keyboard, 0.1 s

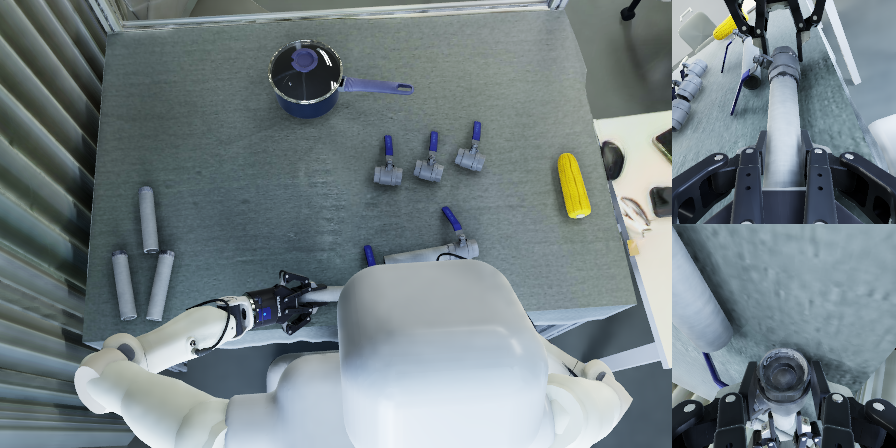R 94 1250 287, -55 77 32, 3 40 -91, 43. L -47 1253 283, 85 43 30, 3 53 -85, 33. Camera 1277, -1 94 33, 100 1 0

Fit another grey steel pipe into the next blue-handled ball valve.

R> x42 L> d1 z15
